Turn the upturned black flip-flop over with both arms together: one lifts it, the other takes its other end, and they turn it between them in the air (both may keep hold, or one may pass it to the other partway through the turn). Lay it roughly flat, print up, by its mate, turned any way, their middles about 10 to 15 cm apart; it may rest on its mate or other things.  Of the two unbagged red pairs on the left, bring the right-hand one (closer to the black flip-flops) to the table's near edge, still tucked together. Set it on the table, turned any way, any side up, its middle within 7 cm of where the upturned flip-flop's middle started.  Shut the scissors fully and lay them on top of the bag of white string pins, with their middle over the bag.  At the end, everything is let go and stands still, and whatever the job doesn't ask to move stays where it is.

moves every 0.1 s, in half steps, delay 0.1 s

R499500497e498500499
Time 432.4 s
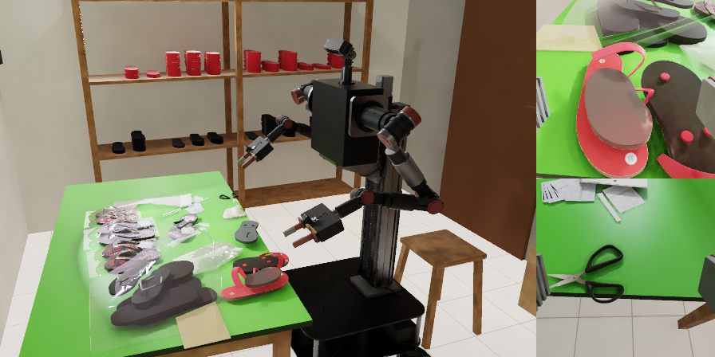C520 R469684789425560474468502595070e580665845 L520683595412537469466497594070e652670642

R497498490503494503500e494502500 L502500494
R498500478505488504500e492504499 L502500494
R498502465507482505500e484510496
R498502454509476505500e481512495
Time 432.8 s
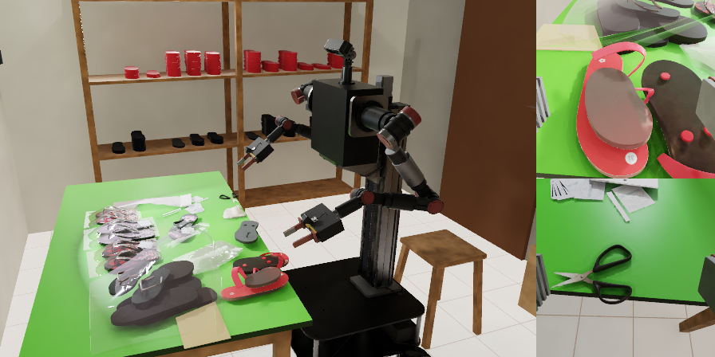C520 R469685785426560469461499592070e578666844 L520683595412537469466497594070e652670642

R499504444510472508500e477514493
R501504434511468511500e474514495
R501504428512464513500e469516493
R503502422513460516500e465516491
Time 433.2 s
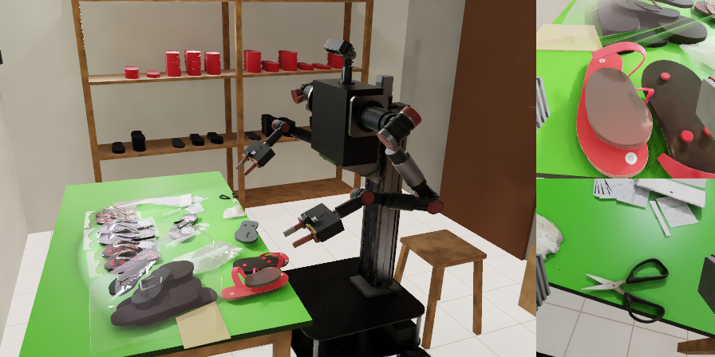C520 R470687771431558457440489579070e573669842 L520683595412537469466497594070e652670642

R507502417513458516500e461518490
R511504414515456518500e459518489
R513504413517452523500e457516490
R515502414516452525500e455514490
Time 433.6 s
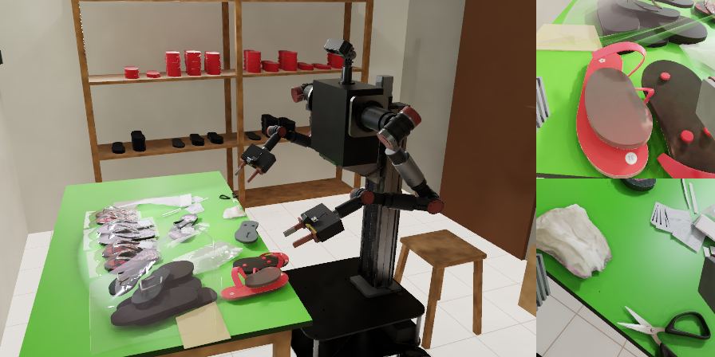C520 R473689752441555441420471553070e565672840 L520683595412537469466497594070e652670642

R517504415515452527500e453514489
R521504416517452530500e451512488
R524504419516452532500e449510487
R524506426515452533500e449508487
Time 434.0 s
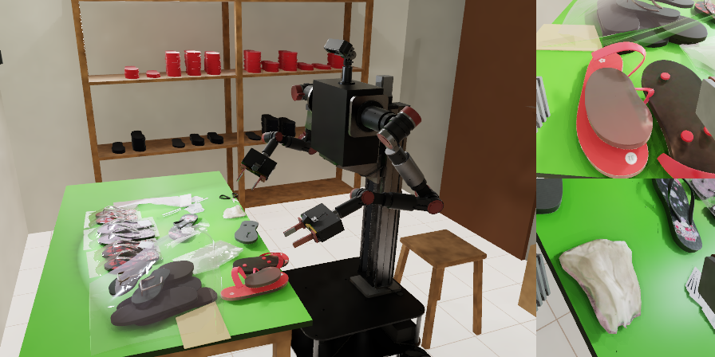C520 R478690734454552428416449517070e555675838 L520683595412537469466497594070e652670642

R524510430515452533500e449508487
R522510436515454533500e447506487
R522512442515456533500e449504487
R521514448515458535500e452502491
